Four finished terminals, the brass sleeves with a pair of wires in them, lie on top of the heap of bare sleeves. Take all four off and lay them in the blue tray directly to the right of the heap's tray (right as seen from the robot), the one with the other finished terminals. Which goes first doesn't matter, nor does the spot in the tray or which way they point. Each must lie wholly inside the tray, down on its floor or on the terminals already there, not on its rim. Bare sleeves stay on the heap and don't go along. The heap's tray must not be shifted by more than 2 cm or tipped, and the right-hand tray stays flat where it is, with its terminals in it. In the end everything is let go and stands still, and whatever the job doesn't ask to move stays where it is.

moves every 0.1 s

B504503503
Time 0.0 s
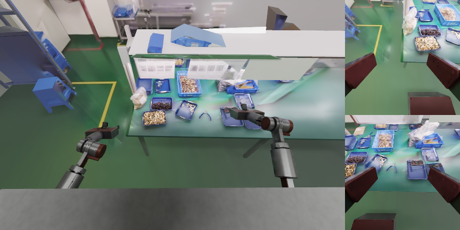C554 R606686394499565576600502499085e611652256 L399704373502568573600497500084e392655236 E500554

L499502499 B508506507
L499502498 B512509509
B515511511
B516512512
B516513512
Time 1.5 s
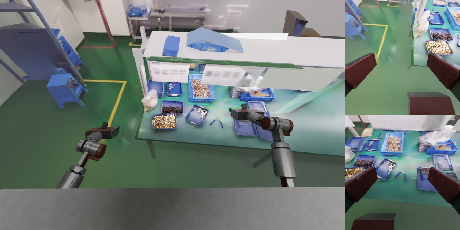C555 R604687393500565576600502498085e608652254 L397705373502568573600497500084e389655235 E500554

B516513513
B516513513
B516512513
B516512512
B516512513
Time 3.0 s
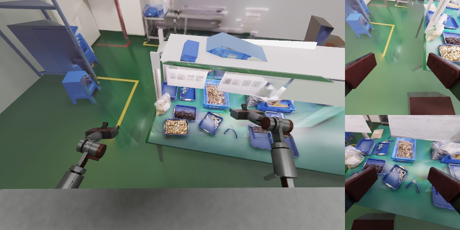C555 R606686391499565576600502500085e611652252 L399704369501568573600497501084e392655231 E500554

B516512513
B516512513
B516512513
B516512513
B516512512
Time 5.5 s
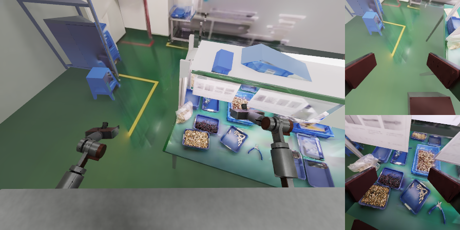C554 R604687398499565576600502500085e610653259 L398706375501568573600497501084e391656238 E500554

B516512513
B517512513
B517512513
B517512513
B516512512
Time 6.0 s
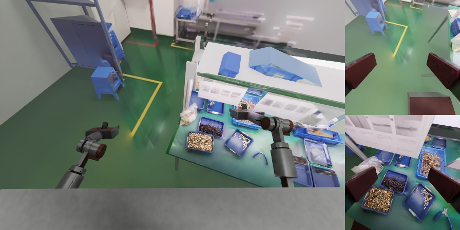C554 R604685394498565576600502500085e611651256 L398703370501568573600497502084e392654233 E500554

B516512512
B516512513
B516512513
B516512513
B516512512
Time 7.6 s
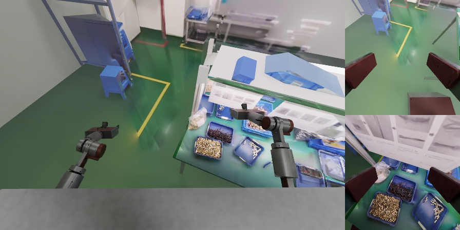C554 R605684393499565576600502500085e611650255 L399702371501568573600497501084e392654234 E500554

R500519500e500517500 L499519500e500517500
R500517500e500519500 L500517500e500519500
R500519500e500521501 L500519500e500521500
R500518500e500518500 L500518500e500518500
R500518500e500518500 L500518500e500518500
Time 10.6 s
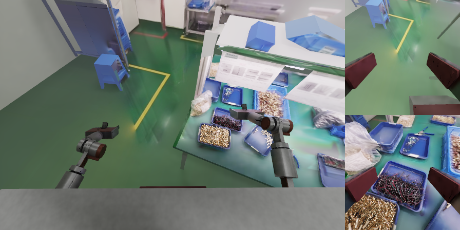C554 R605684396500565576600502499085e609650257 L398702375502568573600497500084e390653238 E500554

R500503500e500504501 L500503500e500504500
R500503500e500505501 L500503500e500505500
R500503500e500506501 L500503500e500506500
R500504501e500505501 L500504500e500505500
R500503500e500503501 L500503500e500503500
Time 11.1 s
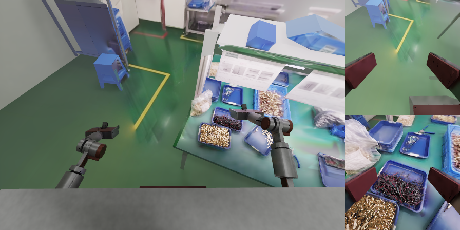C555 R601686393499565576600502500085e606652254 L394704371501568573600497501084e387655234 E500554

R500503500e500504500 L500503500e499504500
R499503500e500505501 L500503500e499505500
R500503500e500506501 L500503500e500506500
R500503500e500505500 L500504500e500505500
R500503500e500504500 L500503500e500504500
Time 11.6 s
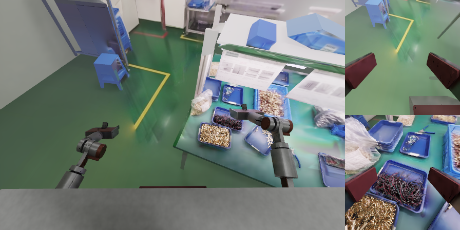C555 R601686393499565576600502500085e606652254 L394704371501568573600497501084e387655234 E500554

R500503500e501505500 L500503500e500505500
R500503500e501506501 L500503500e500506500
R500504500e500505500 L500504500e500505500
R500503500e500503500 L500503500e500503500
R500503500e500504500 L500502500e500504500
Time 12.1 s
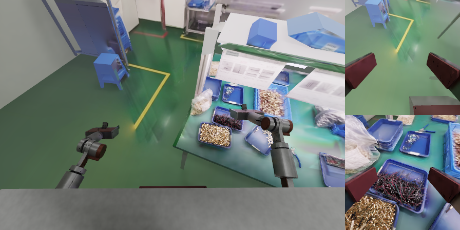C554 R603685397499565576600502500085e609650259 L397703375501568573600497501084e390654238 E500554

R500503500e500505501 L500503500e500505500
R500503500e500506501 L500503500e500506500
R500503500e500505501 L500504500e500505500
Re500503500 L500502500e500503500
Re500503501 Le500503500
Re500502501 Le499503500
Re500502501 Le499503500
Re500502501 Le500503500
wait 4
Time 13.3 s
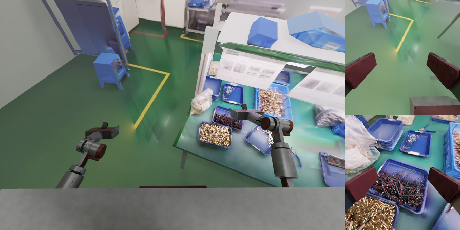C554 R603685397499565576600502500085e609650259 L397703375501568573600497501084e390653238 E500554

R494501496499500500460
R489502491498500500460
R477503480489497499460
R467505471481495498461
R464503471474494497474
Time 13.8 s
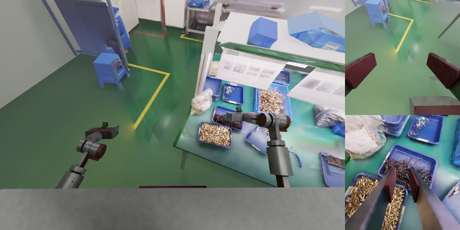C554 R595687389498576565600500503021e605650261 L397703375501568573600497501084e390653238 E500554

R465503471468492496490
R465500473467492496500
R465501472467492496500
R465502472473493497500
R465503473479495498500
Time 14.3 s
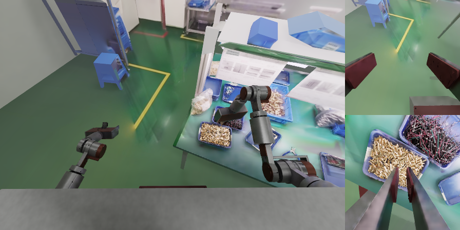C554 R574690371499600508598500519012e593639288 L397703375501568573600497501084e390653238 E500554

R471508477488497499500
R477509483496499499500
R489512490
R496512497
R500507500
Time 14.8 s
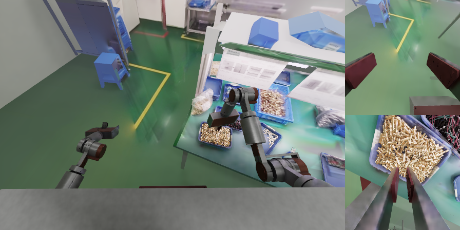C554 R570696360500600500598500521012e591640285 L400705371501568573600497501084e394655233 E500554

R500502500
hold
hold
R498506507500499500500
R497512514
R498521515
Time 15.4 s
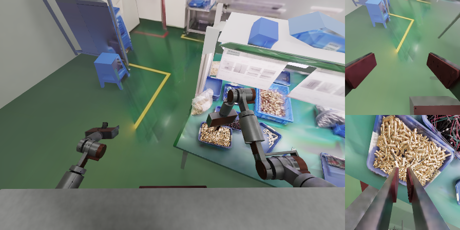C554 R570700363500600500598500521012e591639286 L400705371501568573600497501084e394655233 E500554

R499528513
R500524507500502500500
R501516503500504500500
R501508500
R501502500
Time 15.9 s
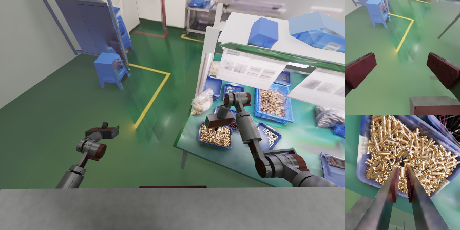C554 R570709366500600500598500518012e590638287 L400705371501568573600497501084e394655233 E500554

hold
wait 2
R500504501
R499507502
R499510501500502500500
R499511501
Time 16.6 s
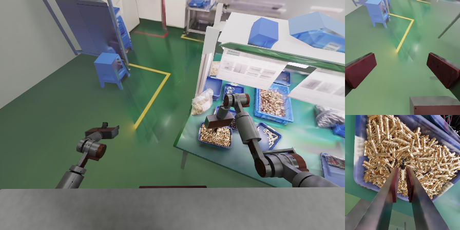C554 R570712367500600500599500517012e590638288 L400705371501568573600497501084e394655233 E500554

R500510501
R500508500
R500506500
R500504500
R500502500
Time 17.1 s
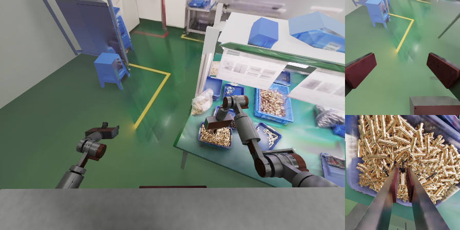C554 R570715367500600500599500516012e590638288 L400705371501568573600497501084e394655233 E500554

hold
hold
hold
R500501500500501500495
R500501500500501500495
R499501500500500500495
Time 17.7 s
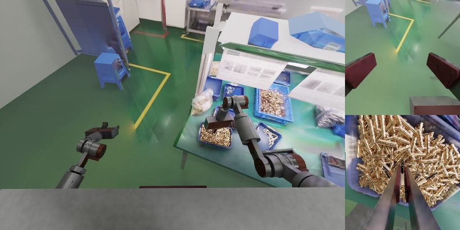C554 R570715367500600500599500516005e590638288 L400705371501568573600497501084e394655233 E500554

R500501500500500500495
hold
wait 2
R500496500500500500507
R500493500
R500487500
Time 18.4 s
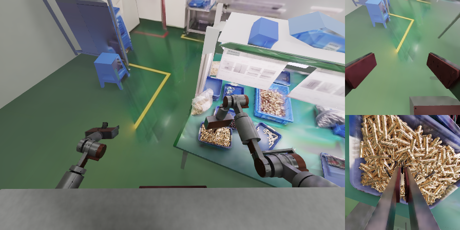C554 R569713367500600500599500516005e590638288 L400705371501568573600497501084e394655233 E500554

R500482500
R500485500
R500490500
R500495500
hold
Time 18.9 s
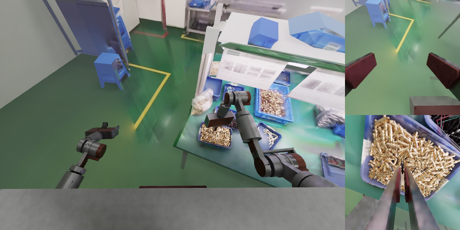C554 R569707367500600500599500516005e590638288 L400705371501568573600497501084e394655233 E500554

hold
hold
R504495499
R509490498
R528491492500504500500
R545495487500508500500
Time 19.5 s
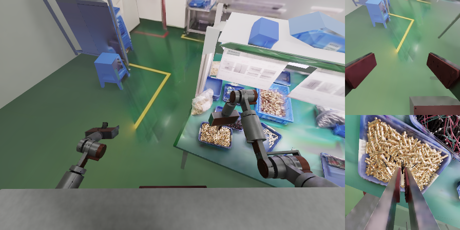C554 R577703365500600501599500512005e594640286 L400705371501568573600497501084e394655233 E500554

R558499483500516500500
R563500482500521500500
R566502481499526500500
R566502481499529500500
R565501481500530500500
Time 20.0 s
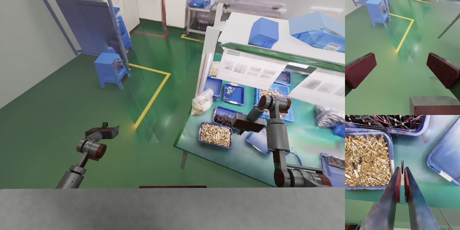C554 R607703358499600500596501473005e608644278 L400705371501568573600497501084e394655233 E500554

R565501481500530500500
R564503480500527500500
R564504481500525500500
R558509483500519500500
R553514485500513500500
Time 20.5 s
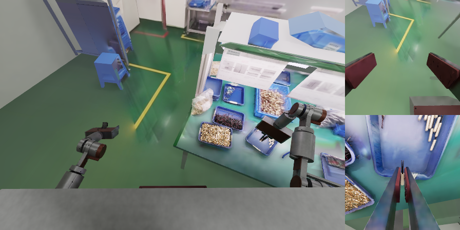C554 R643706348499600500571501430005e621645270 L400705371501568573600497501084e394655233 E500554

R538523489499507500500
R526530492499503500500
R511529496
R503526498
R500519500
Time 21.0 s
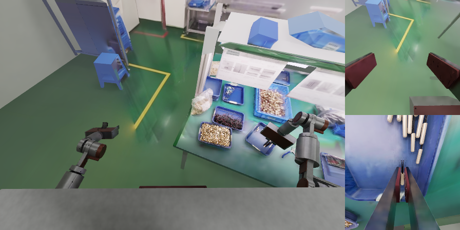C554 R652719345499600500568500426005e625645268 L400705371501568573600497501084e394655233 E500554

R500512500
R500506500
R499502500
hold
hold
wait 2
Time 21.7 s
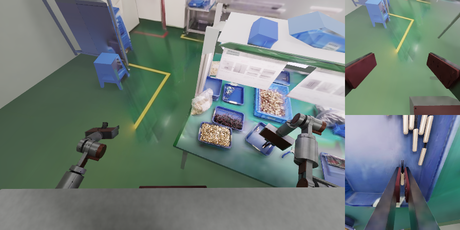C554 R652721345499600500568500426005e625645268 L400705371501568573600497501084e394655233 E500554

R500501500500500500514
R500501500500500500507
hold
hold
hold
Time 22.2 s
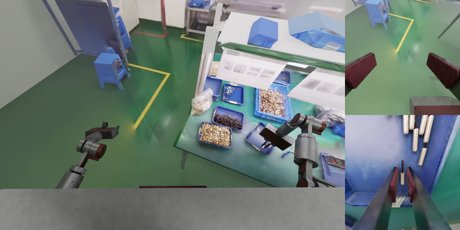C554 R652721345499600500568500426013e625645268 L400705371501568573600497501084e394655233 E500554

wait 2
R500493500
R500486500
R496472501
R491460502500499500500
R471465506501491500500
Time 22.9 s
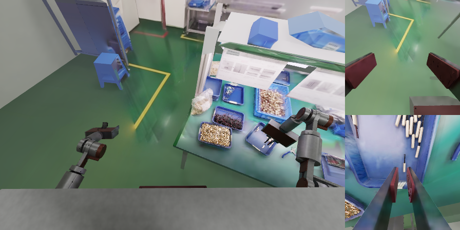C554 R648708345500600500570500429013e624645269 L400705371501568573600497501084e394655233 E500554

R452474510501484500500
R441486511500475500500
R440493512500469500500
R443498512500467500500
R446500512500466500500
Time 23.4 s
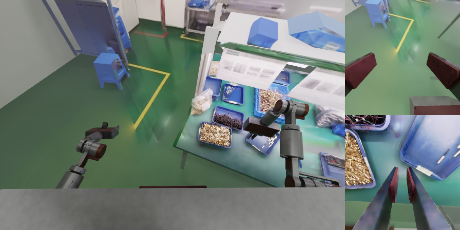C554 R619702351500600500596500473013e616646272 L400705371501568573600497501084e394655233 E500554

R448500511500466500500
R449500510500465500500
R447500511500465500500
R444499512500466500500
R442500513500470500500
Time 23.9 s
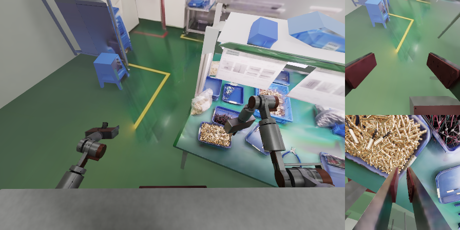C554 R591702356500600499593500537013e607644279 L400705371501568573600497501084e394655233 E500554

R441501513501473500500
R446502512501482500500
R452503510500489500500
R465508508500497500500
R474512506500503500500
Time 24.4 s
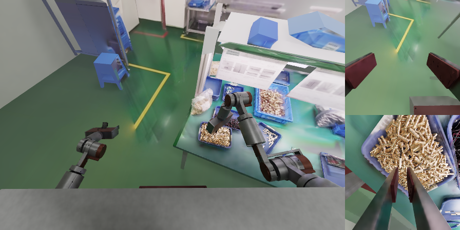C554 R567705361500600500582500557013e595641285 L400705371501568573600497501084e394655233 E500554

R488513503500504500500
R497511502500504501500
R501506500
hold
hold
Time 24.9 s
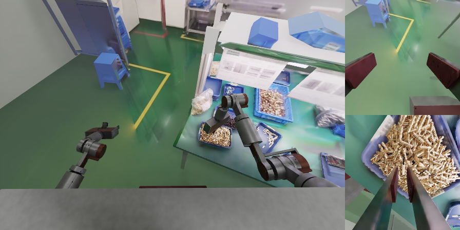C554 R565708362499600500584501554013e593640285 L400705371501568573600497501084e394655233 E500554

hold
R501505500
R502508500500501500500
R501511500500502500500
R500512500500502500500
R500510500
